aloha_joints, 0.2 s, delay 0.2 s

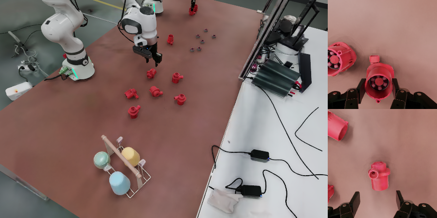R joints 8 2 18 -148 12 153 110, 410 -307 111, 1 10 -99, -100 7 -1, 67. L joints 4 1 22 -163 -4 163 9, 316 695 62, 0 -1 -100, 38 -92 1, 45. Camera 853 -1126 859, -22 56 -80, 89 44 6
[0.074, 0.020, 0.378, -2.846, -0.062, 2.841, 0.149, 0.53, 0.144, 0.028, 0.306, -2.585, 0.209, 2.665, 1.921, 0.79]

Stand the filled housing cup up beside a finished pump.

[0.061, 0.049, 0.378, -2.823, -0.081, 2.853, 0.156, 0.06, 0.144, 0.028, 0.306, -2.585, 0.209, 2.665, 1.921, 0.80]
